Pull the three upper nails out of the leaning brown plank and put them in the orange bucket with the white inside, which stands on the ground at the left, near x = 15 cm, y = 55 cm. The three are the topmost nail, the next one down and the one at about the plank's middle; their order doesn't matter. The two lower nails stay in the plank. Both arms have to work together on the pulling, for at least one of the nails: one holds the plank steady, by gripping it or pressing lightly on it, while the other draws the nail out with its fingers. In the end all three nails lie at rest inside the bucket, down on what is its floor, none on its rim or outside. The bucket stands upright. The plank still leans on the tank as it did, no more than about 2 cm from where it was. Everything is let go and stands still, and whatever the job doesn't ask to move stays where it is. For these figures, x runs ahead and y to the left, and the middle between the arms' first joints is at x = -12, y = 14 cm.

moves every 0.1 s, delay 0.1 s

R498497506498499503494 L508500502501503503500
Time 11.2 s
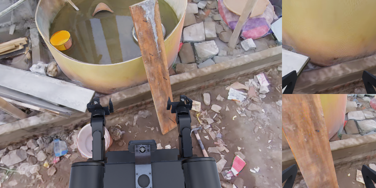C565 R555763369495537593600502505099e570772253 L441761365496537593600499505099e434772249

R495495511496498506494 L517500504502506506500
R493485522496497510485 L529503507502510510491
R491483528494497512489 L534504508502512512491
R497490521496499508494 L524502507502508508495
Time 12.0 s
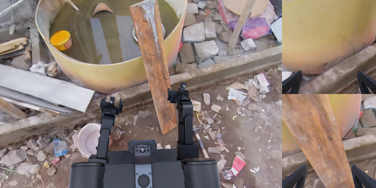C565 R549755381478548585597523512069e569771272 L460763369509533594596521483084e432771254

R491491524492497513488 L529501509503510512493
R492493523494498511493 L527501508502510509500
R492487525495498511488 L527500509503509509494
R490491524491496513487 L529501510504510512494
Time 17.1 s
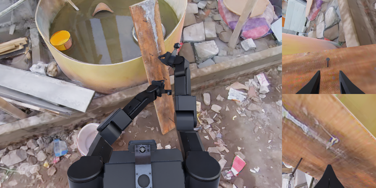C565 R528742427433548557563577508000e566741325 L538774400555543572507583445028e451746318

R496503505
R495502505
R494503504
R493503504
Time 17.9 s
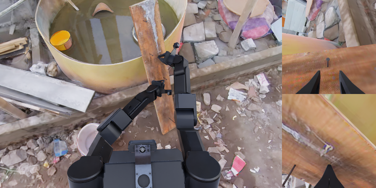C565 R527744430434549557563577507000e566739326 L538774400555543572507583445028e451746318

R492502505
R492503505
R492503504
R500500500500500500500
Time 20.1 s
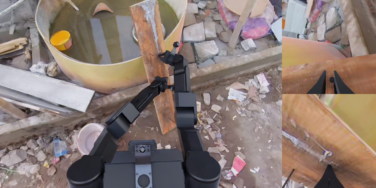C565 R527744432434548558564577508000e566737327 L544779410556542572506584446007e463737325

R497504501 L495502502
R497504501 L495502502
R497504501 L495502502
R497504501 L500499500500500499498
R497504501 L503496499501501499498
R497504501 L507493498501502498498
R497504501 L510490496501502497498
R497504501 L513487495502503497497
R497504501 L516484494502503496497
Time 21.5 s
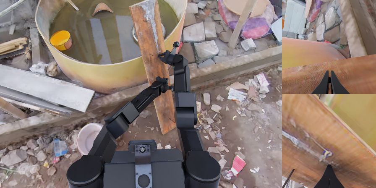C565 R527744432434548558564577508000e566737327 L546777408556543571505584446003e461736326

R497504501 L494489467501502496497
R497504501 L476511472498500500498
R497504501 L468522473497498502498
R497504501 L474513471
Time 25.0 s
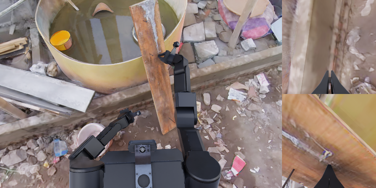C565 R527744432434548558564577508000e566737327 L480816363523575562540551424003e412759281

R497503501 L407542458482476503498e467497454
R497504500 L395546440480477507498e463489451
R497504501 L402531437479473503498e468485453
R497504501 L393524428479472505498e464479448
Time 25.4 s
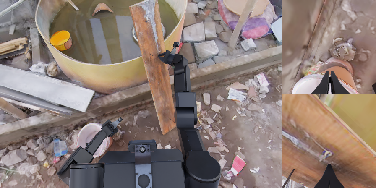C565 R527744432434548558564577508000e566737327 L445833341503591541567528431003e401756264

R497504500 L400519433481478508498e467477457
R497504500 L444507464490487504498e483486477
R497504501 L482499494499494501498e496496493
R497503501 L497498504
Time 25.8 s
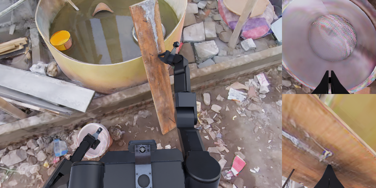C565 R527744432434548558564577508000e566737327 L414839317489598519581520445003e391749249

R497504500 L501499503
R497504501 L502499503
R497504501 L502499503
R497504501 L501499503
R497504501 L500499503
R497504501 L500499502
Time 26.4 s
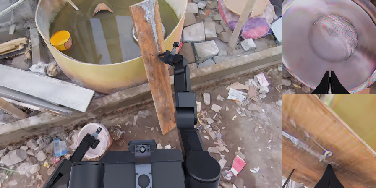C565 R527744432434548558564577508000e566737327 L413839318489597519582520446003e391749249

R497504501
R497504500
R497503501 L495508503500499499498
R497504501 L489517504500497499498
R497504501 L481528504499495500498
R497504500 L480534504499494500498
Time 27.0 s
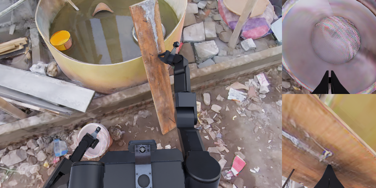C565 R527744432434548558564577508000e566737327 L411842319490597521583520448003e391750250

R497504500 L482531502498494500498
R497504501 L485534499498496500498
R497504501 L488538499498497500498
R497504500 L490540497497498501498
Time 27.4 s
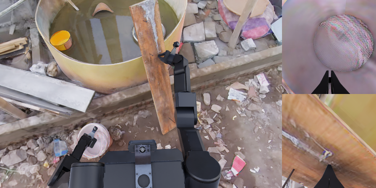C565 R527744432434548558564577508000e566737327 L405853322490597522587519454003e395753256

R497504501 L495538495497499501498
R497503501 L496533493497499502498
R497504500 L497529493497499502498
R497504501 L499524494497500501498
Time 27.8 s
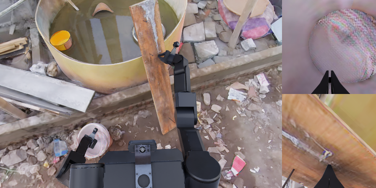C565 R527744432434548558564577508000e566737327 L403866322490597522587519455003e402757265

R497504501 L498518495
R497504501 L497514496
R497504501 L498512496
R497504501 L500511496
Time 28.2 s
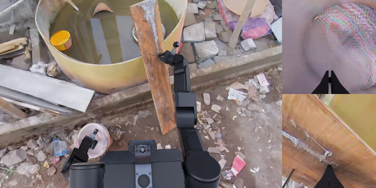C565 R527744432434548558564577508000e566737327 L402871322489597521588519456003e406759270

R497504500 L501510497
R497504501 L501510497
R497504501 L501510497
R497504500 L501508497
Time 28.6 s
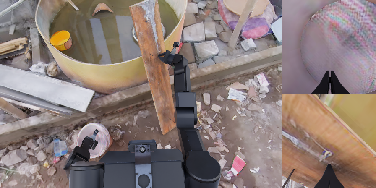C565 R527744432434548558564577508000e566737327 L402874322489597521588519456003e408759274

R497504501 L500505497498501501522
R497504501 L500503497499501501522
R497504501 L501502499499501501518
R497504500 L502502499
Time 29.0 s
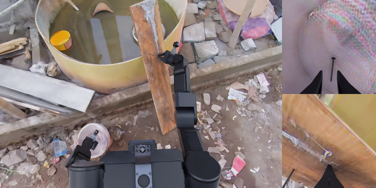C565 R527744432434548558564577508000e566737327 L402875321489597520588519456022e410759276

R497504501 L502501499
R497504501 L502501500
R497504501
R497504500
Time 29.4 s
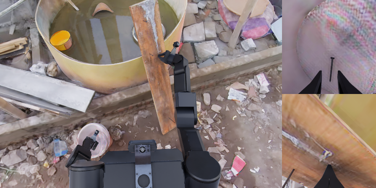C565 R527744432434548558564577508000e566737327 L403876321489597520587519455023e410760276

R497504501
R497504501
R497504501
R497503501
R497504501
R497504501
R497504500
R497504501 L500488500
R497503501 L500476500
R497504501 L501456502503500498500
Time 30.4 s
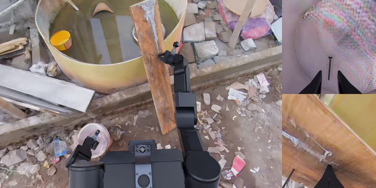C565 R527744432434548558564577508000e566737327 L406872321489598518587518454023e407758271

R497503501 L494444501
R497503501 L504435505505503499500
R497504500 L518433509505505498500
R497504501 L531437507504506498500
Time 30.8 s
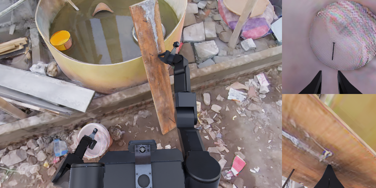C565 R527744432434548558564577508000e566737327 L405855319487598516587519454023e397754257

R497503501 L535440505504507499500
R497504501 L537443508506507498500
R497504501 L536444512507507498500
R497504501 L534447520509507499500
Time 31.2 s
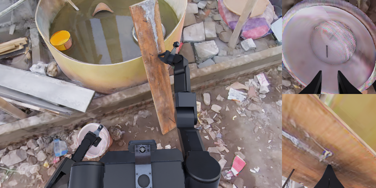C565 R527744432434548558564577508000e566737327 L418835322489597520583521447023e392751250

R497504501 L533448526511507499500
R497504500 L532450528512506499500
R497504500 L535449533513506498500
R497504501 L537450533513506498500
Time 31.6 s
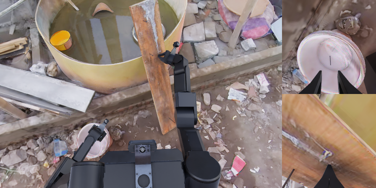C565 R527744432434548558564577508000e566737327 L429817331490594533578528444023e392751252

R497504501 L539452532513506498500
R497503501 L538452531512507497500
R497504500 L535452532512507498500
R497504501 L532452534513506498500
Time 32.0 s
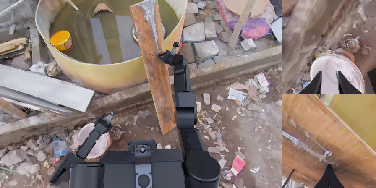C565 R527744432434548558564577508000e566737327 L443797346494587549574537444023e396753261

R497503501 L533452534512506498500
R497504501 L532453533512506498500
R497504501 L531452535513507498500
R497504501 L528454535512507499500
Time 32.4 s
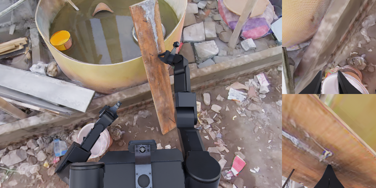C565 R527744432434548558564577508000e566737327 L453782358499579561570544444023e400754271

R497504500 L527454535512506499500
R497504501 L526454536512505499500
R497503501 L526456535512506499500
R497503501 L524458536511506499500
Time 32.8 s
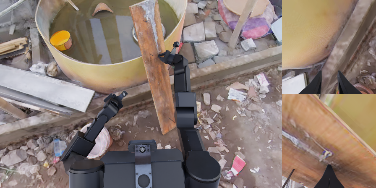C565 R527744432434548558564577508000e566737327 L464762375505566575565554447023e406752287

R497504500 L523459536511505499500
R497504501 L523459537511505499500
R497504501 L524460536510505500500
R497503501 L523460536510505500500
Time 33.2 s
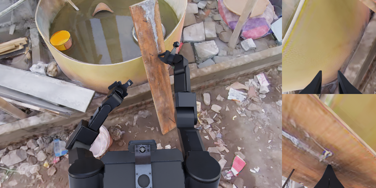C565 R527744432434548558564577508000e566737327 L472747388511555583562561451023e411748299

R497504500 L524459536511505499500
R497504501 L522461536511505500500
R497503501 L523462536510505500500
R497503501 L522461537510504500500
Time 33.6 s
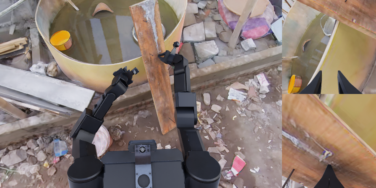C565 R527744432434548558564577508000e566737327 L482729402519540590559569457023e417740313

R497504501 L523460537510505500500
R497504501 L523462536509505500500
R497504501 L521463537509504500500
R497504501 L521463538510504500500
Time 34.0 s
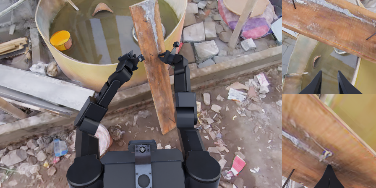C565 R527744432434548558564577508000e566737327 L492710419527523593555576465023e425728326

R497503501 L521464538509504500500
R497503501 L520465537508504500500
R497504501 L519465536509504500500
R497504501 L514474530507502500500
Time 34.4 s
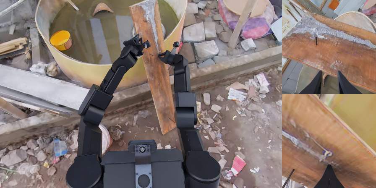C565 R527744432434548558564577508000e566737327 L500695431534510594553580472023e432717334

R497504501 L510484524504501500500
R497504500 L503497514
R497504500 L498505507
R497503501 L497504502
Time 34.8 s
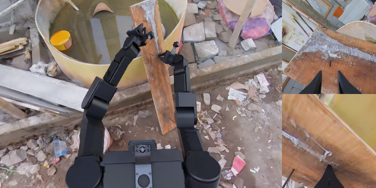C565 R527744432434548558564577508000e566737327 L504688439536504593552582476023e438709338

R497503501 L498503501
R497504501 L498502500
R497504501 L498502500
R497504501 L498502500
R497504501
R497504501 L501502507
R497504501 L504502514
R496504502 L505505522
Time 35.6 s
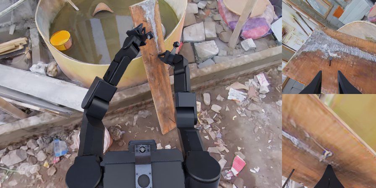C565 R527744432434548558564577508000e566737327 L504689440536504593553582476023e438708339

R496505502 L510501522499500501500
R496505502 L510501521
R496505502 L506503521
R496505502 L502504514498498501477
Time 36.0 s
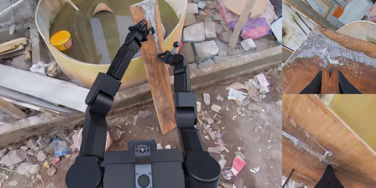C565 R527744432434548558564577509000e566737327 L507689449537503593552582476023e445701341

R496505502 L500504506498498501477
R496505502 L501501501500500500488
R496505502
R496505502
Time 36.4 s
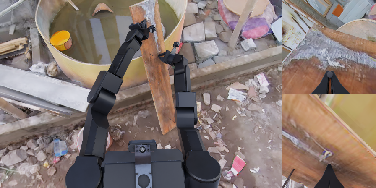C565 R527744432434548558564577509000e566737327 L507690451536505593552582476003e447699342

R496505502
R496505502 L504497499
R496505502 L508493497501501500498
R496505502 L513488494503503499498
R496505502 L516484492503504499498
R496505502 L519481491504505499498
R496505502 L523476489505505498498
R496505502 L526472487505506498498
R496505502 L531469485506507497498e506487502
R496505502 L534465476506507497498e502493501
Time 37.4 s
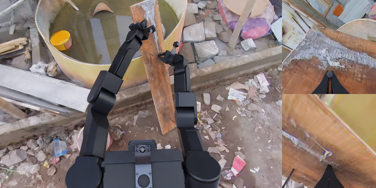C565 R527744432434548558564577509000e566737327 L507690451536504593553582476003e447699342

R495505501 L535462466506507500498
R495505501 L531468454506507499498
R494504501 L518482451504505498497
R494505501 L501507461
